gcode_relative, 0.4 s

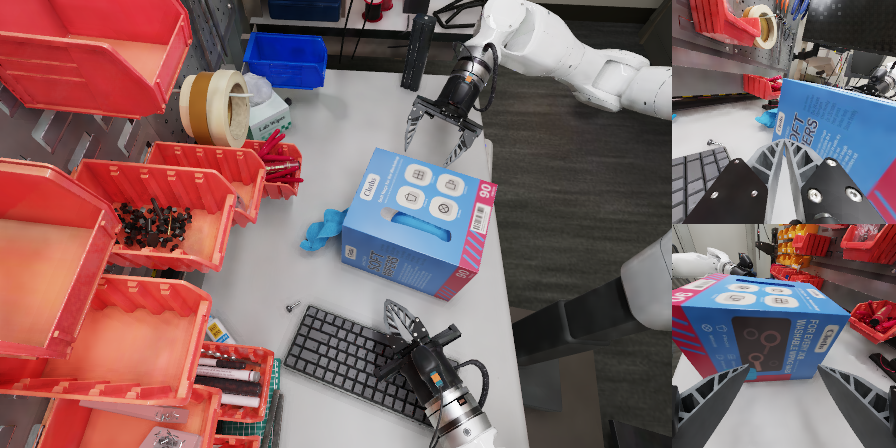R 490 -198 129, 38 80 -46, 92 -37 12, 79. L 550 120 110, 51 -84 -16, -82 -53 19, 0. Camera 623 288 731, 5 -45 -89, -99 -11 0

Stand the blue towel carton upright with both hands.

T1 G91 G1 X-11.6 Y26.3 Z-24.0 A-4.9 B3.9 C4.4 S78.8
T2 G91 G1 X-13.5 Y-39.8 Z-17.6 A0.9 B3.6 C-5.9 S0.0
